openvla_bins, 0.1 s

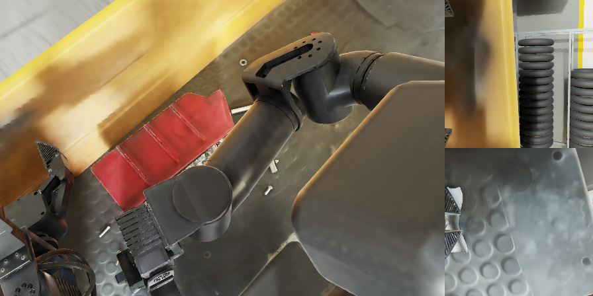R -142 245 724, -17 47 87, -87 34 -36, 16. L -318 15 558, -52 -63 57, 84 -51 20, 103. Camera 789, 0 -40 -92

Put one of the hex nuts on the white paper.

129 129 129 128 128 128 28 128 128 128 128 128 128 255
